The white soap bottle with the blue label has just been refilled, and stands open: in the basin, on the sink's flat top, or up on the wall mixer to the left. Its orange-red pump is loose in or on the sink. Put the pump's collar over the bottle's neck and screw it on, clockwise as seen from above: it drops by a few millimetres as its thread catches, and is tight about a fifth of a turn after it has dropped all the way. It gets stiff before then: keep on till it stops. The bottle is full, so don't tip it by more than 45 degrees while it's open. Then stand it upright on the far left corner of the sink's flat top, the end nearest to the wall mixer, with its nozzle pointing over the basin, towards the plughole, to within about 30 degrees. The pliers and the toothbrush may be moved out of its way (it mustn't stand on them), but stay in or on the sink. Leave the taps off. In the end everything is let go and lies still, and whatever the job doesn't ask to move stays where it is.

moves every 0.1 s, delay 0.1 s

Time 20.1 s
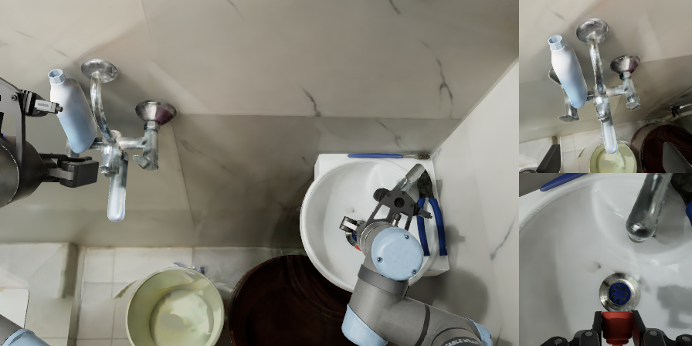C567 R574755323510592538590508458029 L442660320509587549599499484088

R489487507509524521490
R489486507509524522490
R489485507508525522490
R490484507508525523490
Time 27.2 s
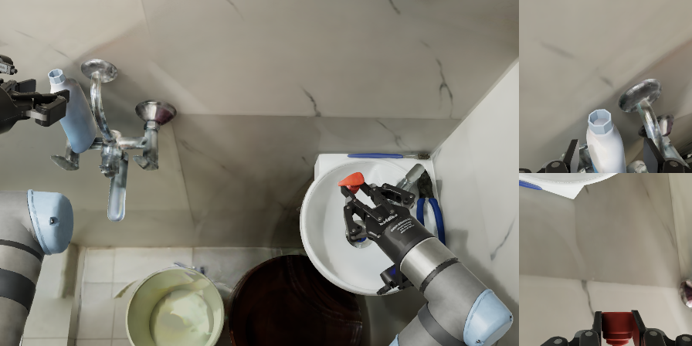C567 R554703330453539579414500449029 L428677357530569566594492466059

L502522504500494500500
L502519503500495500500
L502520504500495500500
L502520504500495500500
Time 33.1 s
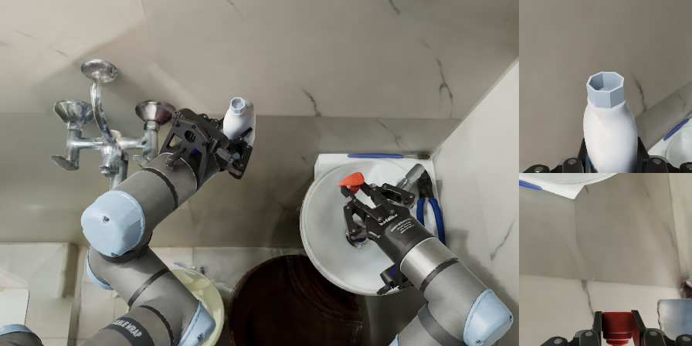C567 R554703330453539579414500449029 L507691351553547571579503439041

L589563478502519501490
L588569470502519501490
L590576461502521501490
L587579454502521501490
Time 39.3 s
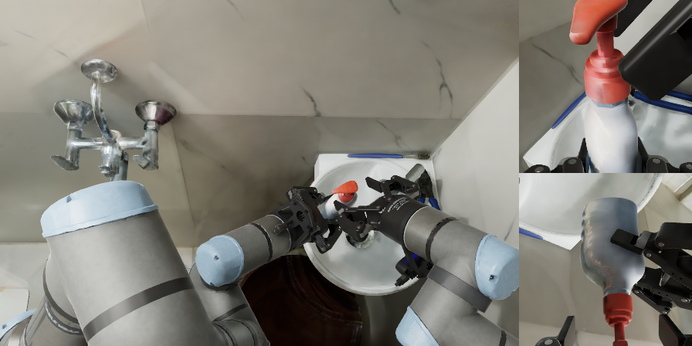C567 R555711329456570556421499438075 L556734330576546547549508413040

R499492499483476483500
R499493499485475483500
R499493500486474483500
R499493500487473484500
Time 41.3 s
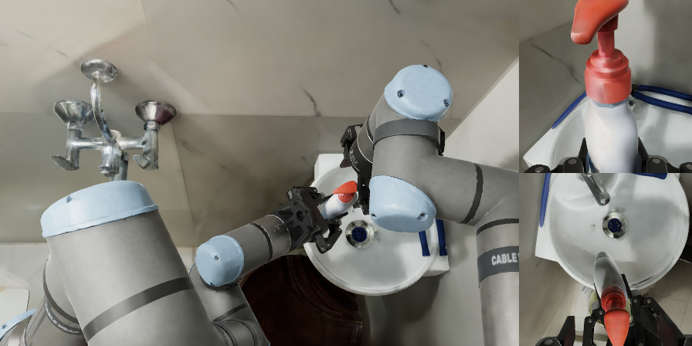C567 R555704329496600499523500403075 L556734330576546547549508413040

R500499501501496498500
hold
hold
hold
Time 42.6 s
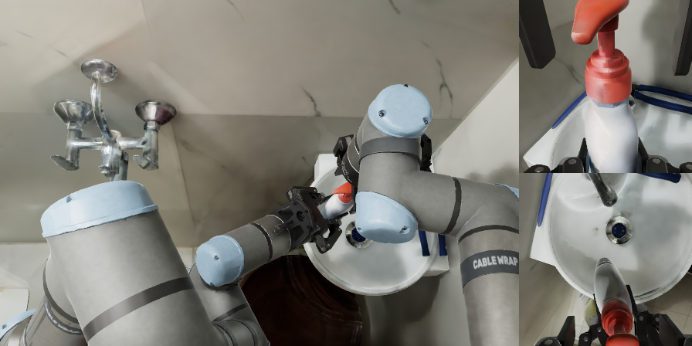C567 R555714329499600501529501404075 L556734330576546547549508413040

R501505500
R501503500
hold
hold
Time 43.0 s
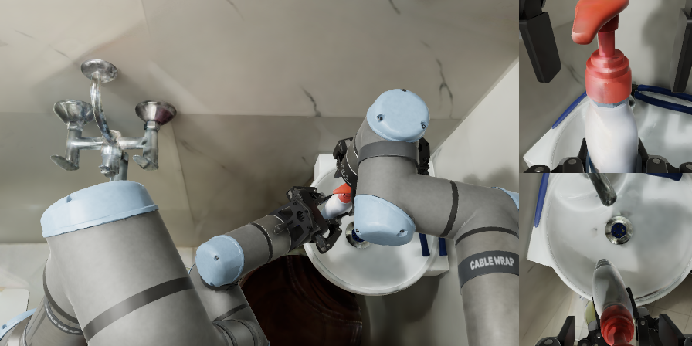C567 R555717329499600501528501404075 L556734330576546547549508413040

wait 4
R500498501
hold
hold
hold
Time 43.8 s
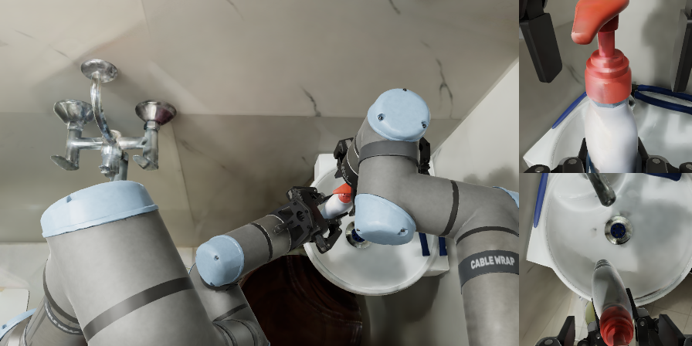C567 R555717329499600500528500404075 L556734330576546547549508413040

hold
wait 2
R500500499500501500460
R500500499500501500460
R500500499500501500460
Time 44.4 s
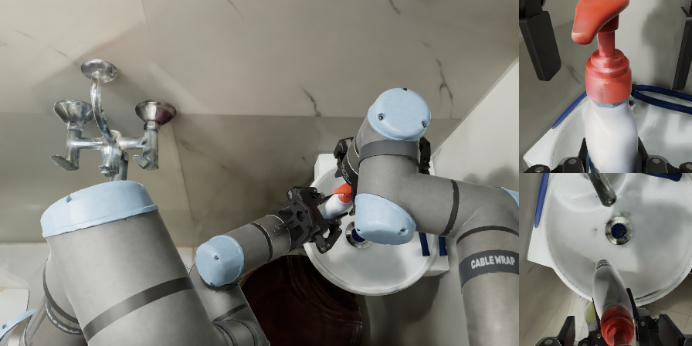C567 R555716329499600500528501404075 L556734330576546547549508413040

hold
R500501499500502500460
R500501500500502500460
R500501500500502500465
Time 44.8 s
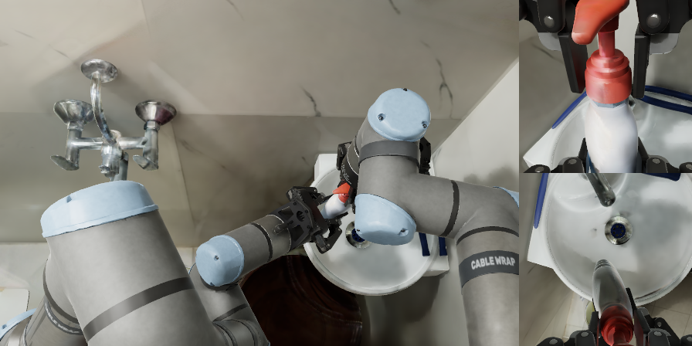C567 R555716329499600501527501404035 L556734330576546547549508413040

R500500500500502500465
R500500500500522500471
R500500500499543501471
R500500500499564501471
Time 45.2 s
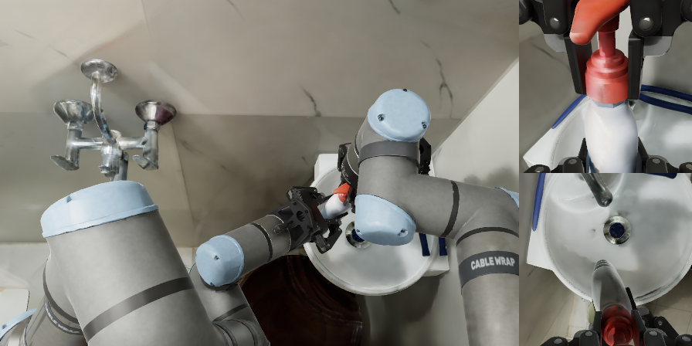C567 R555717329499600501520501402029 L556734330576546547549508413040

R500500500499578501490
R500499500499587501490
R500499501499591500490
R500499501499593500490
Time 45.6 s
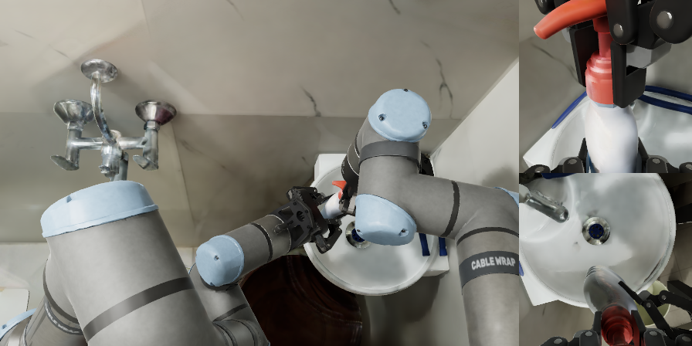C567 R555717329499600500470500404029 L556734330576546547549508413040

R500499501499596500490
R500499501499598500490
R500499501499600500490
R500499501499603500490
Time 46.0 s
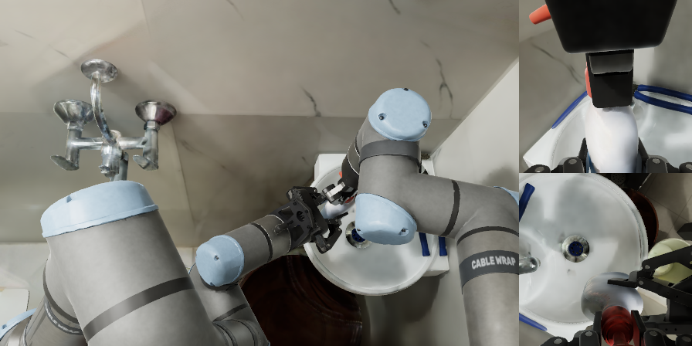C567 R555716329499600500410499455029 L556734330576546547549508413040

R500499501499605500490
R500499501499607500490
R500499501499609500490
R500499500499593500490
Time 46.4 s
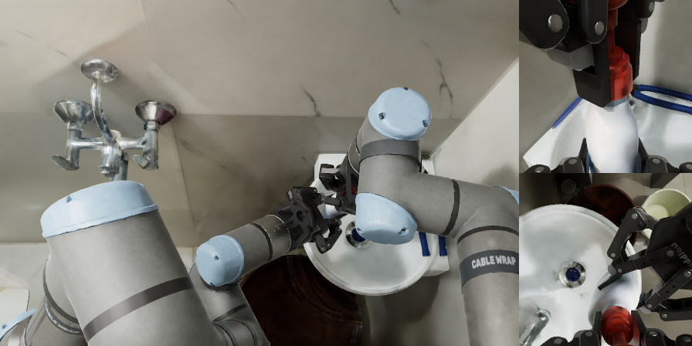C567 R555716329499600500403499526029 L556734330575546547549508413040

R500500500500577500490
R500501500500560500490
R500501500500544500490
R500502500500532500490
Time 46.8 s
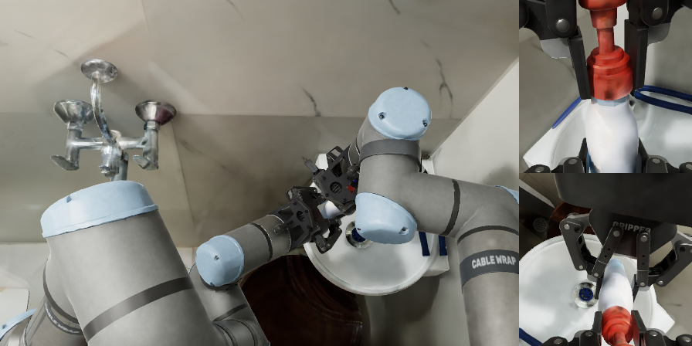C567 R555716329499600500438499579029 L556734330576546547549508413040

R500501500500524500490
R500502500500523500490
R500503500500524500490
R500503500500521500490
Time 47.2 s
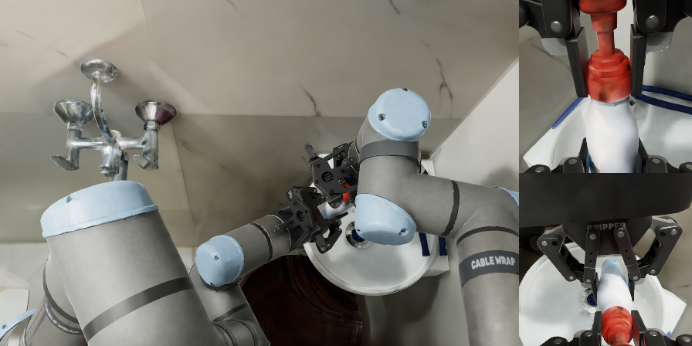C567 R555717329499600501457499590029 L556734330576546547549508413040

R500503500499523500490
R500504500499524500490
R500503500499520500490
R500503500499519500490
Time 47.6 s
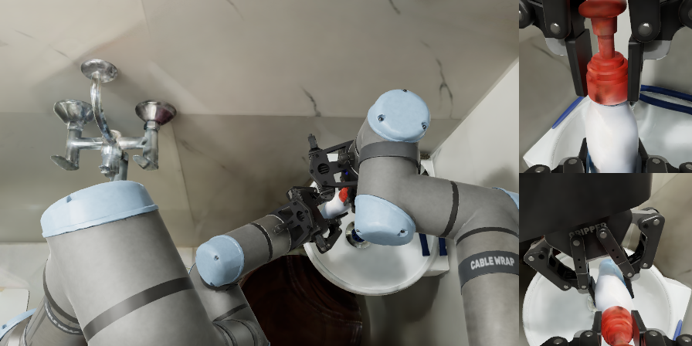C567 R555717329499600501475499597029 L556734330576546547549508413040

R500503500500517500490
R500503500500516500490
R500503500500516500490
R500503500500520500490
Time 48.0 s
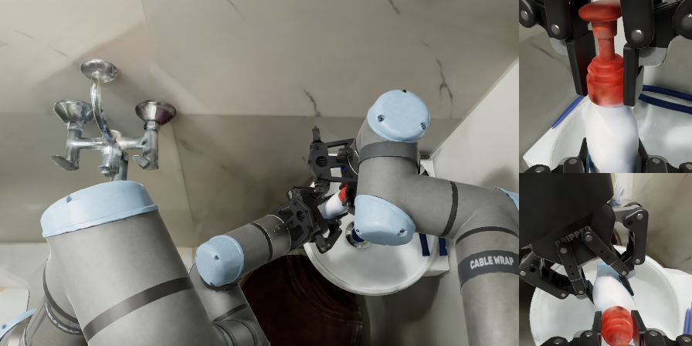C567 R555718329499600501493499600029 L556734330575546547549508413040

R500502500499524500490
R500502500499528500490
R500501499499530500490
R500501499499544501490
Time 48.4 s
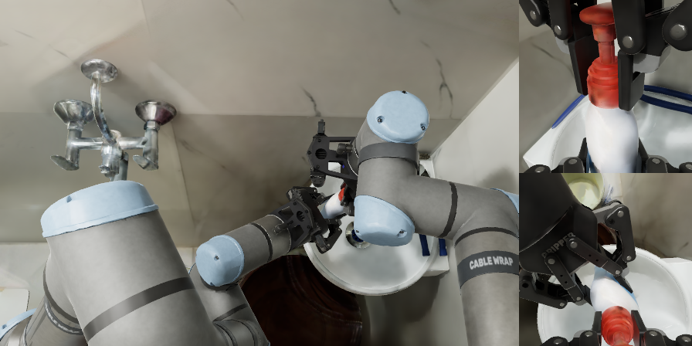C567 R555718329499600501512499599029 L556734330576546547549508413040

R500500500499557501490
R500500500499570501490
R500500500499578501490
R500500500499568500490
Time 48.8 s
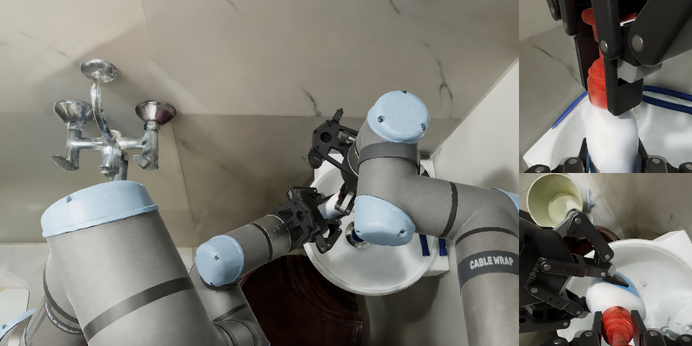C567 R555718329499600501554500584029 L556734330576546547549508413040

R500500500499556500490
R500500500499544500490
R500500500500536500490
R500500500500532500490
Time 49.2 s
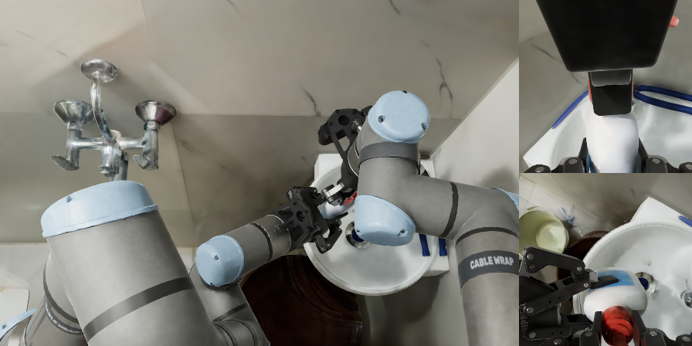C567 R555718329499600500588500547029 L556734330576546547549508413040

R499500500500530500490
R499500500500530500490
R499500500500529500490
R499500500500522500490
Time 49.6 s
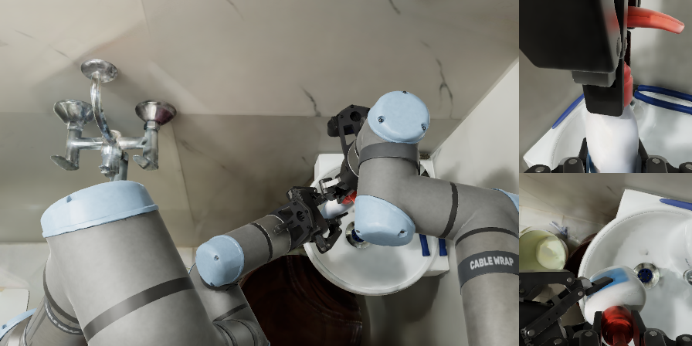C567 R555718329499600501598501522029 L556734330576546547549508413040

R499500500500515500490
R500500500500508500490
R500500500500504500490
hold
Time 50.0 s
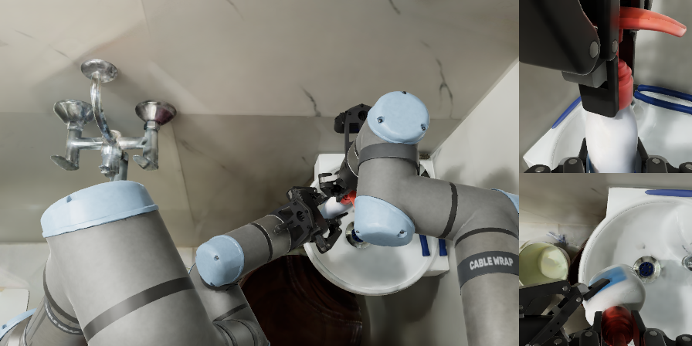C567 R555718329499600501600501507029 L556734330575546547549508413040

hold
hold
hold
R500500500500499500529
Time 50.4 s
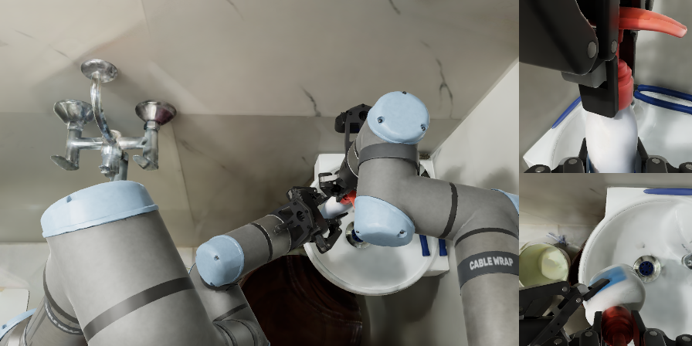C567 R555718329499600501600501505029 L556734330575546547549508413040

R500500500500499500529
R500499500500499500529
R500499500500499500529
R500491500500500500523
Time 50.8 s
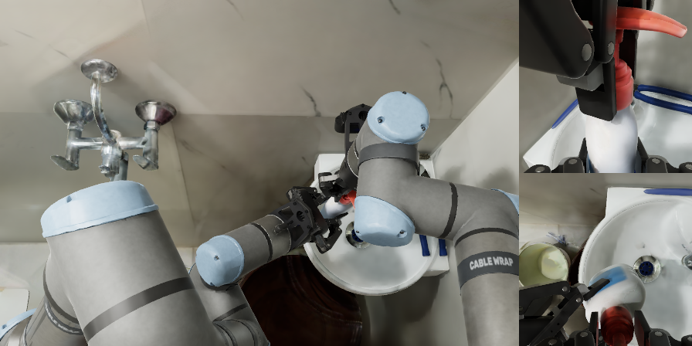C567 R555718329499600501600501506043 L556734330575546547549508413040

R500482500500500500508
R501466500
R501452500500499500500
R501442500
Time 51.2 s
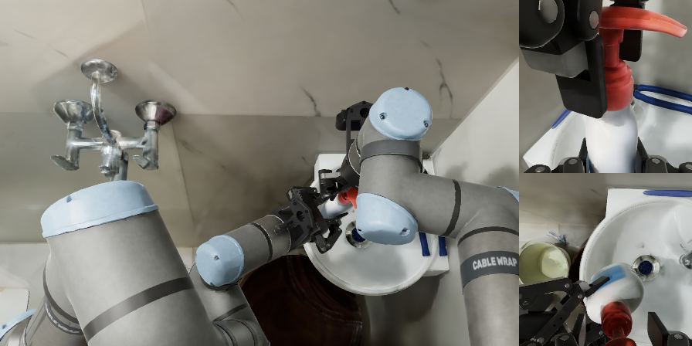C567 R555714329499600501600501506058 L556734330575546547549508413040

R501436500
R501437500
R501440500
R500450500
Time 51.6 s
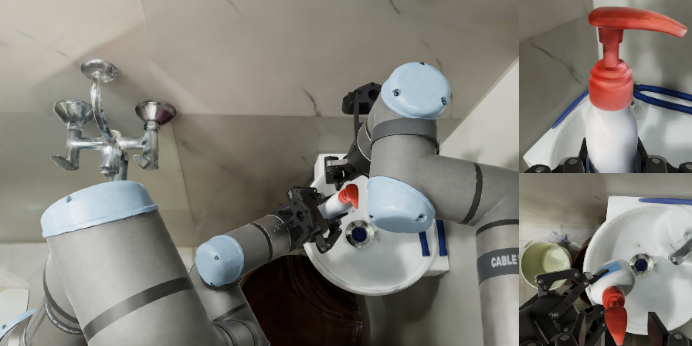C567 R555700329499600500600501507058 L556734330575546547549508413040

R500458500
R500472500
R500482500
R500490500
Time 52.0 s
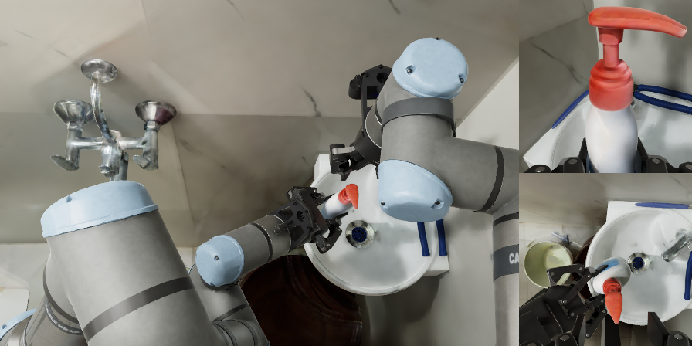C567 R555690329499600500600501508058 L556734330575546547549508413039

R500495500
R500497500
hold
hold
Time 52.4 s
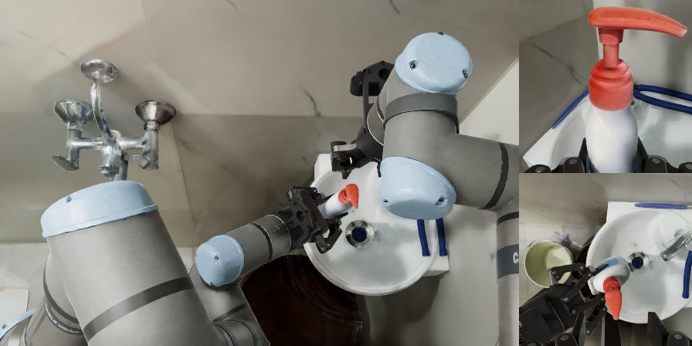C567 R555688329499600500600501507058 L556734330576546547549508413039

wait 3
L501502510499496500490
L502507537496485499490
L501511569493471498490
L498515596491458496490
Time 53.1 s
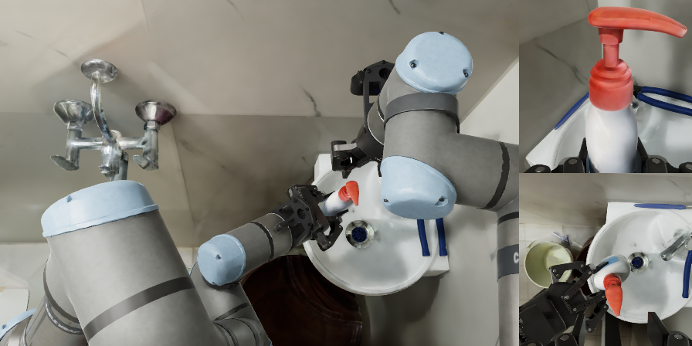C567 R555688329499600501600501507058 L556734333574546550553506416039

L493514605491453494490
L491511591493458494490
L492508564496470496490
L494505539498481497490
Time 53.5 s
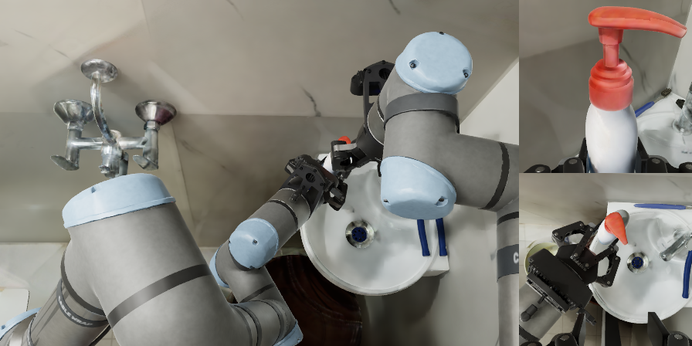C567 R555688329499600501600501507058 L555737355555547569579498439039

L496504521499490499490
L498503510499495500490
L499503505
L499502502
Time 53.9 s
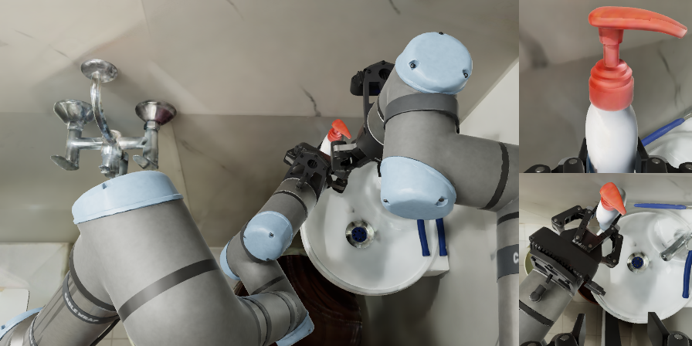C567 R555688329499600501600501507058 L554737362547547575586496448039

L499502501
hold
hold
hold
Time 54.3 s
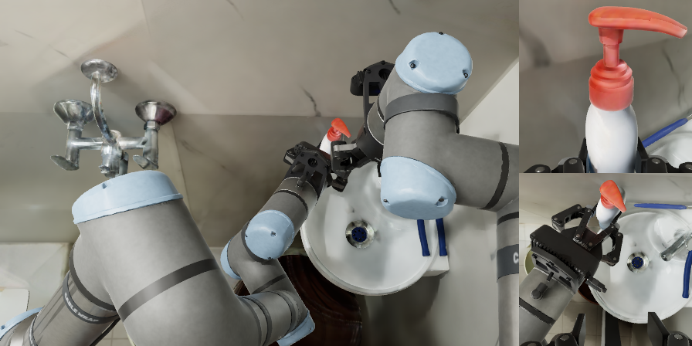C567 R555688329499600501600501507058 L553738363546548575586496449039

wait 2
L500501499
L500502500
L500503500
L500503500
L500504501
L500504501
L500504501
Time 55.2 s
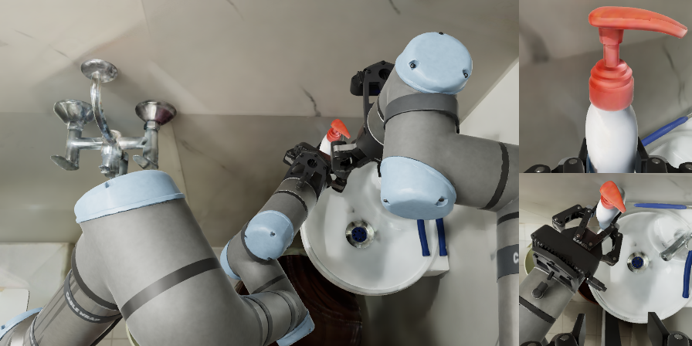C567 R555688329499600500600501507058 L553739363546548575586496449039

L501503501
L501503501
L501503501
L501503501
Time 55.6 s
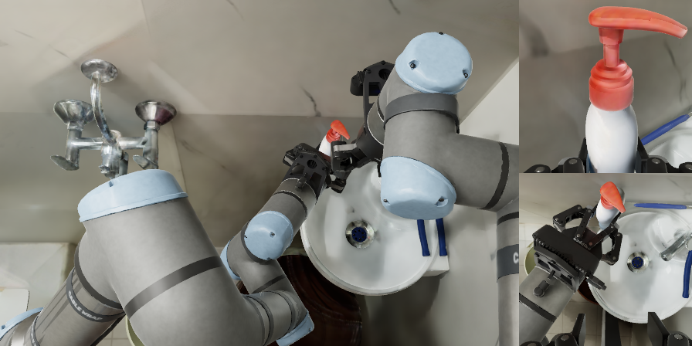C567 R555688329499600500600501507058 L553740363546548575586496449039

L500503501
L500503501
L500503501
L500504501
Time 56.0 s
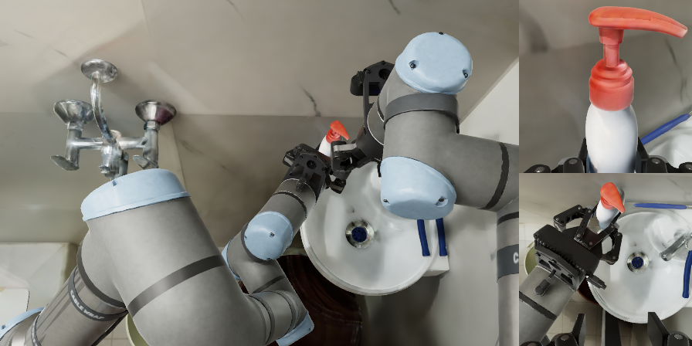C567 R555688329499600500600501507058 L553741363546548575586496449039

L500500500
hold
L500499500
L500498500
L500497500
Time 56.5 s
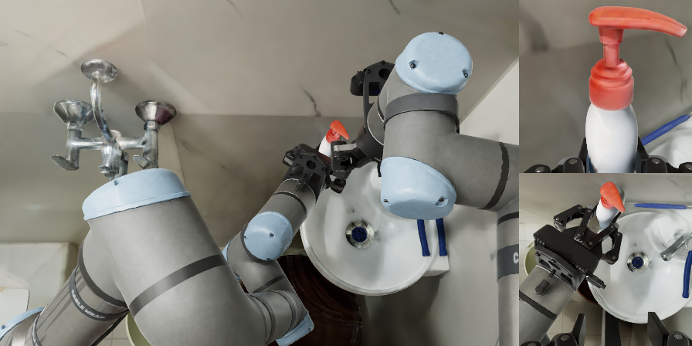C567 R555688329499600500600501507058 L553741363547547575586496449039

L501497500
L501497500
L501497500
L501497500
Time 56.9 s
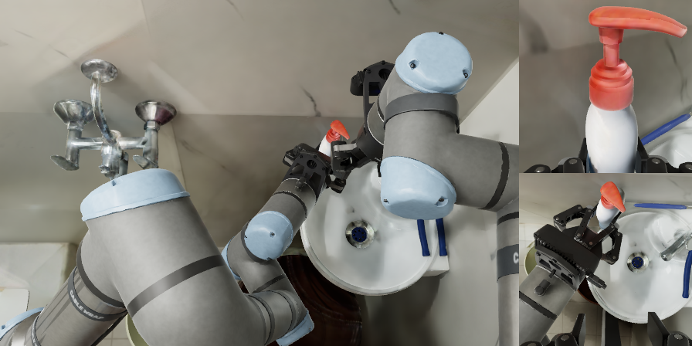C567 R555688329499600501600501507058 L553740363546548575586496449039

L501497500
L501498500
hold
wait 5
L499501500500500500514
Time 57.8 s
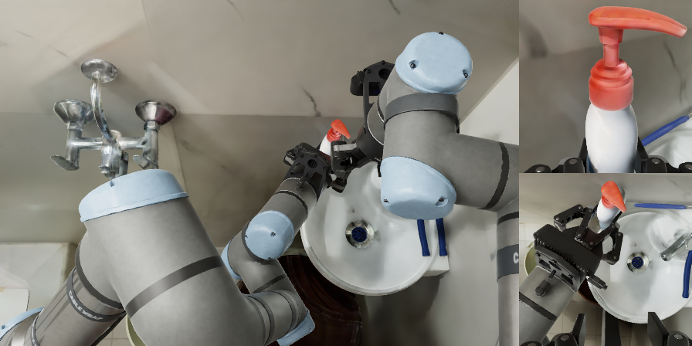C567 R555688329499600501600501507058 L554740363546548575586496449039

L499501500500500500513
L499501500500500500512
L499501500500500500512
L499502500500500500513
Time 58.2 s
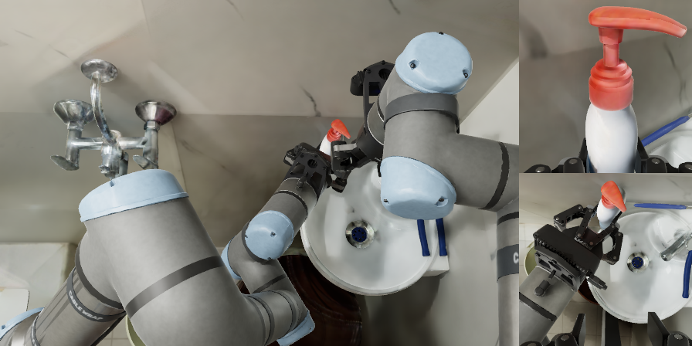C567 R555688329499600501600501507058 L554740363546548575586496449045

L499502500
L499502500
hold
hold
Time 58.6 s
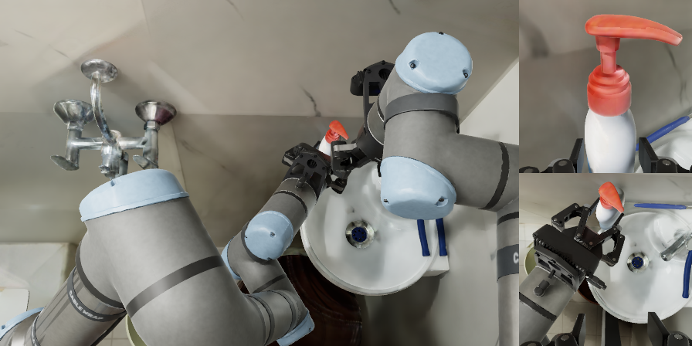C567 R555688329499600501600501507058 L553740363546547575586496449052

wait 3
L495490491
L489481483
L484470474
L481463469
L479460467
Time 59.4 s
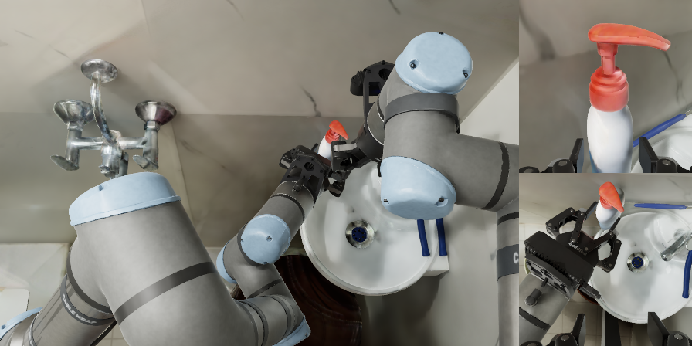C567 R555688329499600501600501507058 L552738361546548575586496449052

L478459465
L483469473
L488478482
L493487490
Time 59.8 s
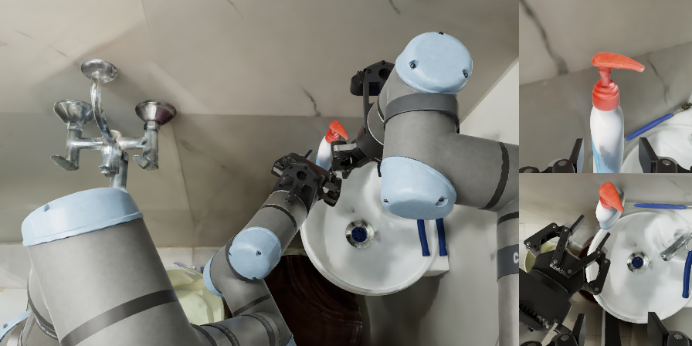C567 R555688329499600501600501507058 L547729353546548575586496449052

L497493495
L499496497
L500497499
L500498499
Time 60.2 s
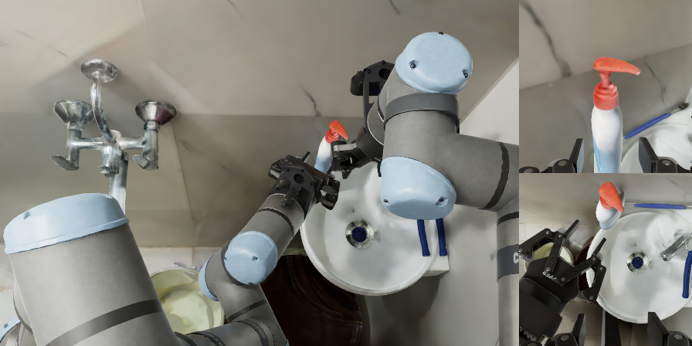C567 R555688329499600501600501507058 L545726350546548575586496449052

hold
hold
hold
hold
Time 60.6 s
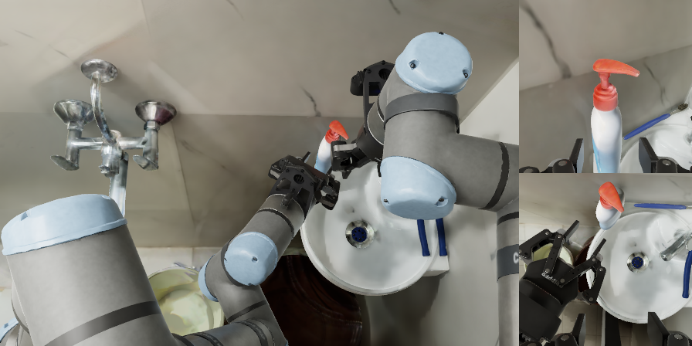C567 R555688329499600501600501507058 L545725350546548575586496449052

hold
hold
hold
hold
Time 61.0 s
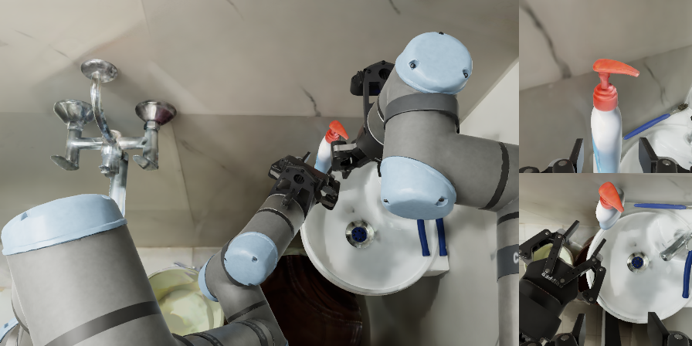C567 R555688329499600501600501507058 L545725350546548575586496449052

hold
hold
hold
hold
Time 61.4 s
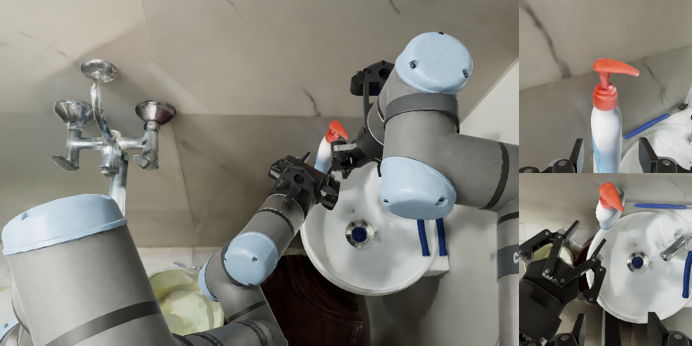C567 R555688329499600501600501507058 L545725350546548575586496449052

hold
hold
hold
hold
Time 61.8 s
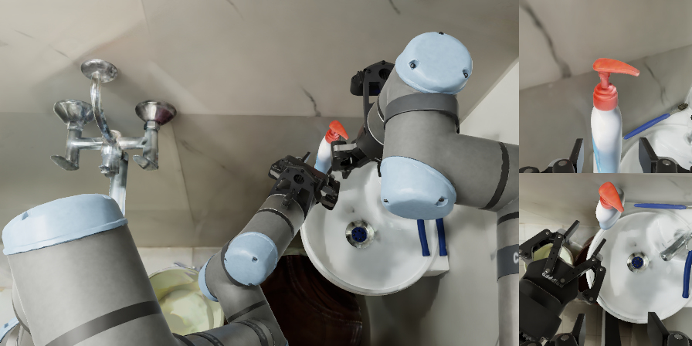C567 R555688329499600501600501507058 L545725350546548575586496449052

done
